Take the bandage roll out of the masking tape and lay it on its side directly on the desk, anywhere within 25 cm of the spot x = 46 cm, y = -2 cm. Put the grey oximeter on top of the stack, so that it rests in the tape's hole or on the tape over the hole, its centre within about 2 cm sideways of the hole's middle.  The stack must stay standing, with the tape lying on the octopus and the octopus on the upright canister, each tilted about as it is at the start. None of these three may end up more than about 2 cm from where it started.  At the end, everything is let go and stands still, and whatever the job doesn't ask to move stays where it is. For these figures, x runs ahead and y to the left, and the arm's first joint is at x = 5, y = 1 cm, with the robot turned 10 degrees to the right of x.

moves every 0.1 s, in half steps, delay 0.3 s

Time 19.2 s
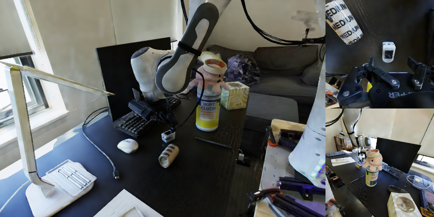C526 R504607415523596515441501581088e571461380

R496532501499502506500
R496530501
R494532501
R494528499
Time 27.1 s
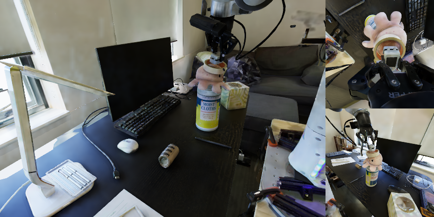C526 R558536437509592538444473578035e643449337

R503500494
R503500494
R503500494
R503500494
R503500496
R504500497
R504500497
R504500497
R504500497
R504500497
R503500496
R503500496
R501500496
hold
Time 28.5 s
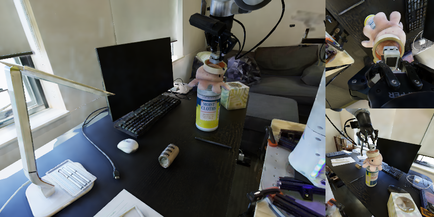C526 R558535437509592538443473578035e643448338

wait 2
R500512502
R497520504
R495524505
R493526509
R488524513
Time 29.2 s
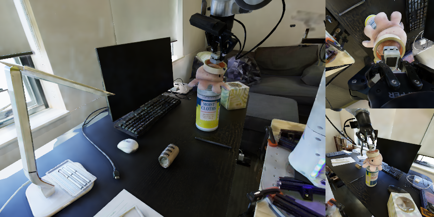C526 R558536436509592538443474578035e643449337

R484526516
R482526518
R481524520
R484518518
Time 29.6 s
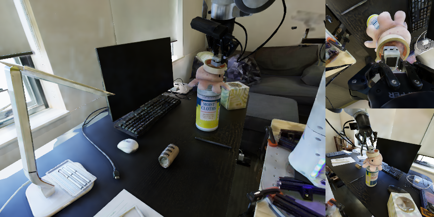C526 R559538436510592537443475578035e643448337

R484514518
R486510516
R486508516
R486506514
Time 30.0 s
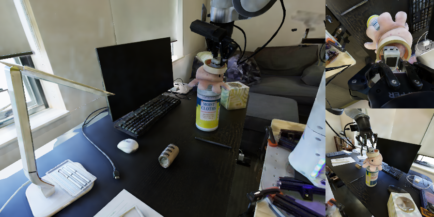C526 R559541436510593536443476579035e642448338

R486506514
R488506513
R492506511
R495504505
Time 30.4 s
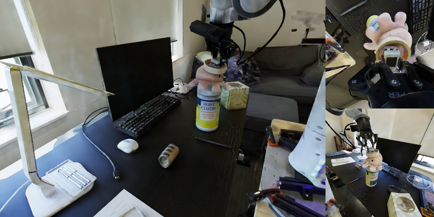C526 R558541437509593537443475578035e641448338

hold
hold
R500494500
R500494500
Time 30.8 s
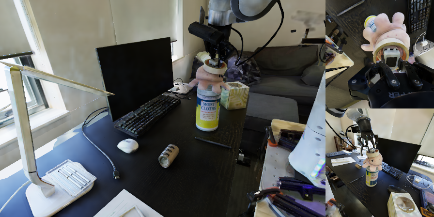C526 R557542438509592538443473578035e640447339

R500494500
R500494500
R500496500
R500496500
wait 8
R502500498498500500514
R502500498498500500514
R502500498498500500514
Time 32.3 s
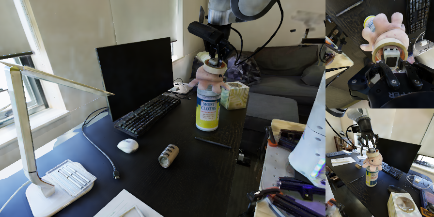C526 R557541438509592538444473578036e640447340

R502498498498500500508
R503486492
R504472488
R503448480498500500515
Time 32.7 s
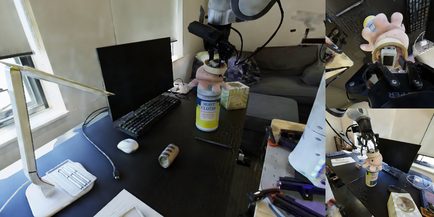C526 R557541438508592538444473578050e640447339

R500430472498498500515
R497416463498498500536
R495412459498496500526
R496436467496496501524
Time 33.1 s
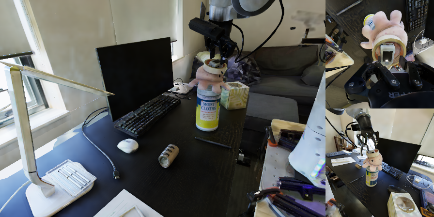C526 R558537438509592539445473579057e642448338

R495464475496496501516
R496490485496496499507
R495504489494496497500
R493508489494496497500
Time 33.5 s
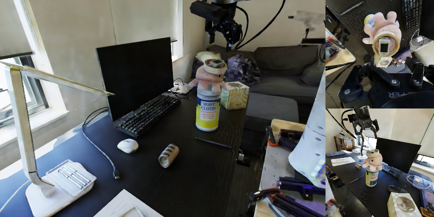C526 R558525434509591540445471578085e646451334

R491508491494496497500
R491506493
R493504495
R496502499
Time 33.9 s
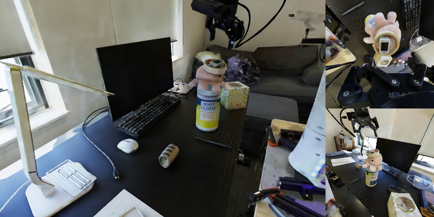C526 R558524433509592539445472578088e647451334

hold
R497498504
hold
hold
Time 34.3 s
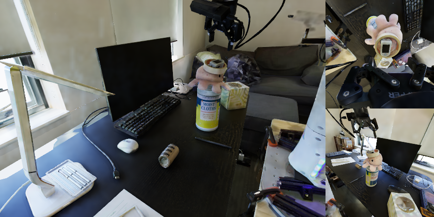C526 R558525432509592538443473578088e647451334

hold
hold
hold
hold
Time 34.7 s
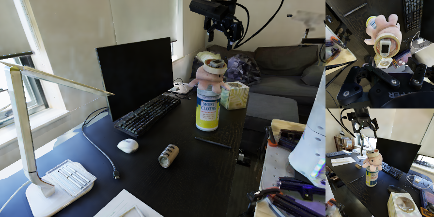C526 R557525433509592538443474578088e646450334

hold
hold
hold
hold
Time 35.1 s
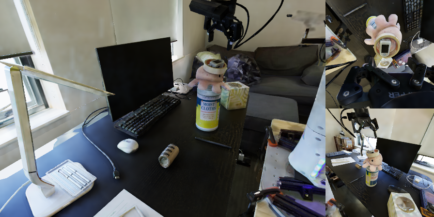C526 R557525433509592538443474578088e646450335

hold
hold
hold
hold
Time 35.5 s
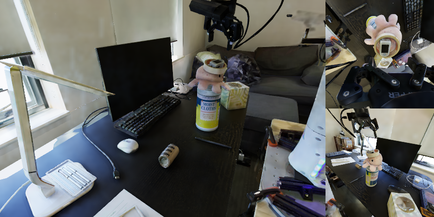C526 R557525433509592538443474578088e646450335

hold
hold
hold
hold
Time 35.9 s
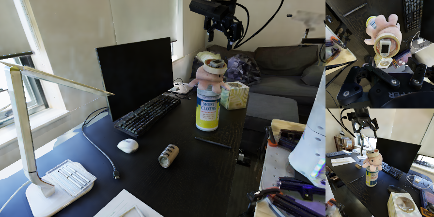C526 R557525433509592538443474578088e646450335

done
